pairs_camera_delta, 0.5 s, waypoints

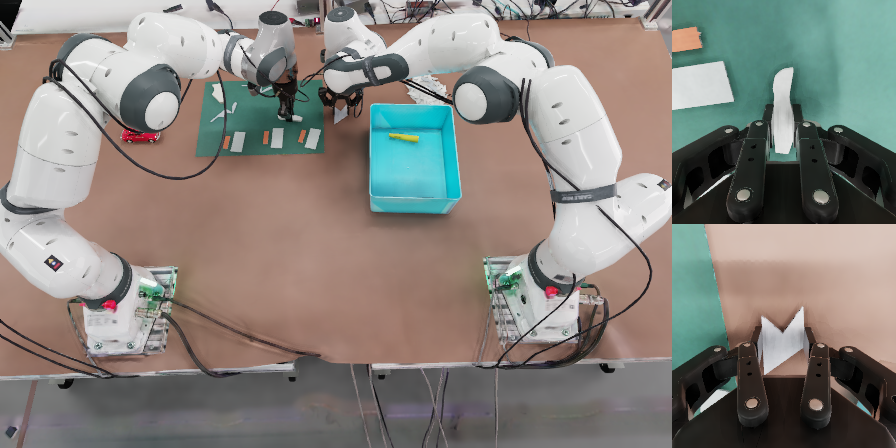R 17 -366 1303, 2 44 90, 100 -1 -1, 42. L -147 -347 1292, 2 44 90, 15 -89 43, 17. Camera 1028, -2 -43 -90

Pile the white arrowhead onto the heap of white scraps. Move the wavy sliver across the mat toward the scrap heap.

R: position x=+10 y=-34 z=-63 rotation rx=-0.2 ry=-0.9 rz=-2.3 grip=-40 | L: position x=+5 y=-9 z=-18 rotation rx=+0.1 ry=+1.5 rz=+3.0 grip=-17
